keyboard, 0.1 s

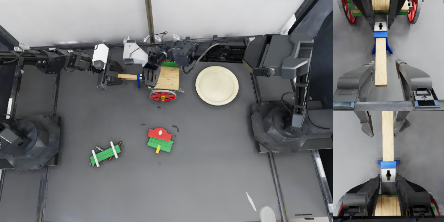R -92 742 380, -45 89 2, 5 0 100, 22. L -168 745 377, 80 60 -5, -6 -1 -100, 31. Camera 810, -1 95 31, 100 1 0

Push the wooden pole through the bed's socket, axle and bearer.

R> x22 L> s1
